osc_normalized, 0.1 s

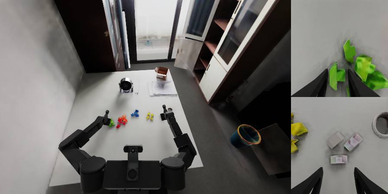R 537 -255 70, 42 11 -90, 26 -97 0, 50. L 502 312 17, 33 -7 -94, -21 -98 0, 32. Camera -98 -53 1158, 63 -1 -77, -1 -100 1

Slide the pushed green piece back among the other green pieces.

[0.000, 0.000, 0.000, 0.000, 0.000, 0.000, -0.03, 0.009, 0.008, 0.059, 0.000, 0.000, 0.000, 0.34]
